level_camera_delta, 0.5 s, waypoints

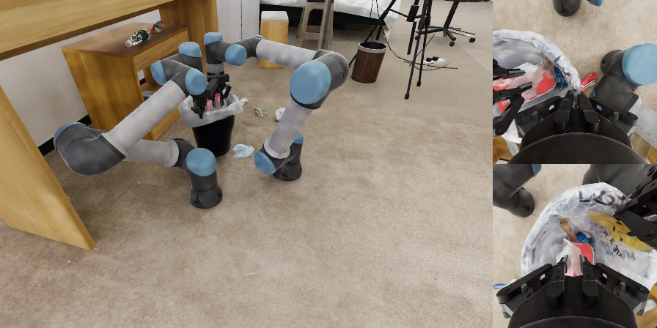R -135 572 1164, 0 100 0, -97 0 -24, 24. L -195 571 1051, 4 99 13, -27 13 -95, 7. Camera 885, 0 63 78, 100 0 0

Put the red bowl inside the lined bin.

R500501499500500500536 L500500500500500500493
